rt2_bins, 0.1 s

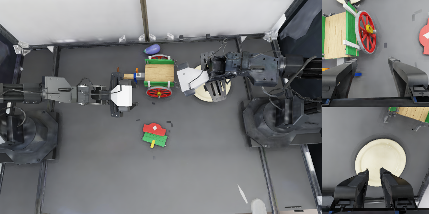R 119 -193 181, 22 11 -97, 95 19 24, 17. L 110 47 125, 23 -66 -72, -92 9 -37, 51. Camera -162 -30 810, 31 -1 -95, -6 -100 -1

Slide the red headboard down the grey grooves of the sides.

0 128 128 128 128 128 128 183 121 126 125 142 132 128 42
